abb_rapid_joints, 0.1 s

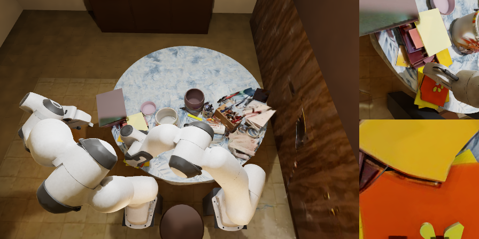R joints 62 41 1 -109 -2 149 141, 290 300 37, 0 0 -100, -53 -85 0, 19. L joints 5 -10 43 -131 -13 103 98, 313 525 307, 0 -47 -88, -2 -88 47, 78. Camera -106 29 1221, 46 1 -89, 2 -100 0
T_ROB_R: MoveAbsJ [61.5,40.7,0.9,-108.8,-2.2,149.4,140.8], vmax, fine, tool0;
T_ROB_R: g_MoveTo 18.6;
T_ROB_L: MoveAbsJ [5.3,-9.8,42.8,-131.5,-12.7,102.8,97.7], vmax, fine, tool0;
T_ROB_L: g_MoveTo 78.0;

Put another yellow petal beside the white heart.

T_ROB_R: MoveAbsJ [61.0,41.7,1.3,-108.3,-1.8,149.7,140.5], vmax, fine, tool0;
T_ROB_R: g_MoveTo 13.8;
